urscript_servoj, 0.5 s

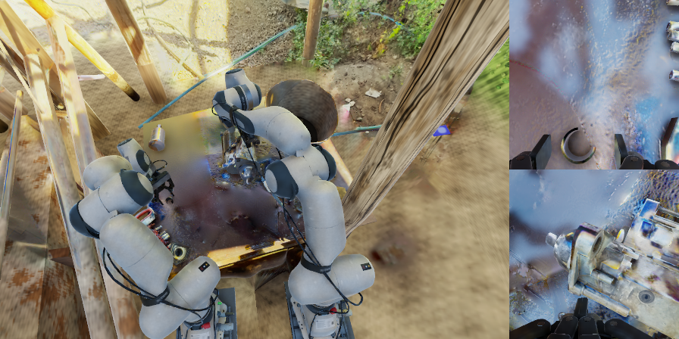R joints 8 42 15 -63 -10 88 -92, 642 -26 235, -27 -9 -96, 88 37 -28, 0. L joints 41 40 -21 -103 7 117 156, 513 399 35, -31 -26 -91, -66 75 1, 63. Camera -163 3 1209, 56 -4 -83, -10 -99 -3
servoj([0.1342, 0.7413, 0.2684, -1.0990, -0.1740, 1.5319, -1.6027]) # right
rq_move(255) # right
servoj([0.7194, 0.6899, -0.3600, -1.7903, 0.1135, 2.0390, 2.7188]) # left
rq_move(75) # left

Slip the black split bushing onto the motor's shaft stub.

rq_move(254) # right
servoj([0.7811, 0.7714, -0.4344, -1.7351, 0.1750, 2.0287, 2.6795]) # left
rq_move(95) # left
